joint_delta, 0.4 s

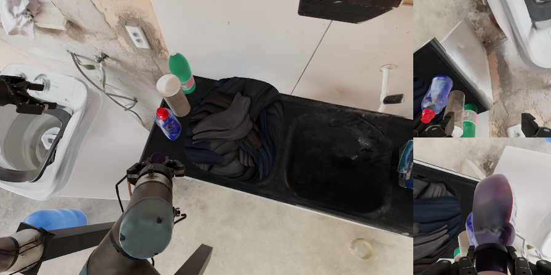R joints 65 -114 127 -116 -57 -39, 444 -207 385, 41 41 -82, -36 89 27, 45. L joints 69 -96 112 -136 -95 10, 550 210 409, 43 -26 -87, 53 85 1, 88. Camera 389 -446 960, 26 20 -94, 28 -95 -13

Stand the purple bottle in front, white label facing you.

R510494507492510480460 L500500500500500500499
